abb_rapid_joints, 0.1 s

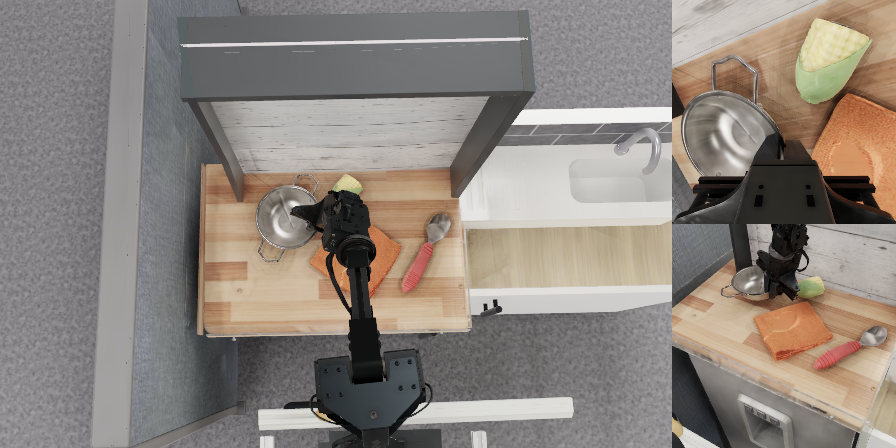R joints 4 21 18 28 44 4, 348 71 36, 9 29 -95, -31 -90 -31, 5. Camera 144 48 996, 21 0 -98, -3 -100 0
MoveAbsJ [4.4,21.1,18.3,28.2,44.2,3.6], vmax, fine, tool0;
g_MoveTo 5.3;

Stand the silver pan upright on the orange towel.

MoveAbsJ [-1.2,11.8,25.9,27.9,44.6,3.6], vmax, fine, tool0;
g_MoveTo 0.0;
